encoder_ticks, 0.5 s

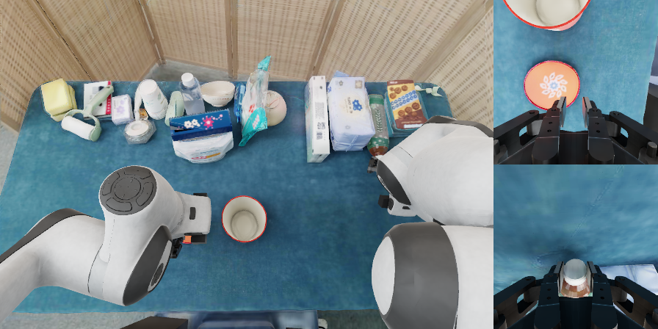R joints 15 30 -25 -126 134 160 1, 575 -386 38, 64 0 -77, 0 100 0, 28. L joints -7 -25 -13 -167 -9 142 29, 313 148 145, -1 -1 -100, -100 -9 1, 21. Camera 222 1 828, 37 1 -93, 8 -100 2
2216,2388,1765,616,3572,3873,2063,28,1970,1764,1901,148,1941,3663,2373,21

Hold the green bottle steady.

2214,2390,1765,616,3576,3865,2055,0,1970,1764,1901,148,1941,3663,2373,21
